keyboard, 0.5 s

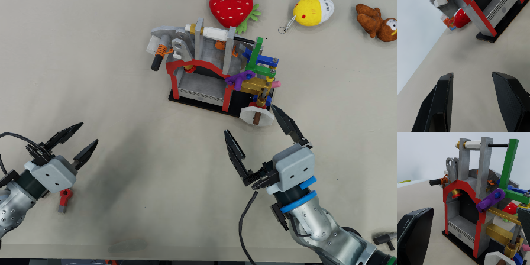R 83 477 199, -46 -10 88, 89 -8 46, 81. L -202 559 211, 58 17 79, 53 66 -53, 36. Camera 663, 0 93 36, 100 0 0

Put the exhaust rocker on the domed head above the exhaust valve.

R> d1 r2 j1 L> a51 f25 s47 k19 q6 l5 z13
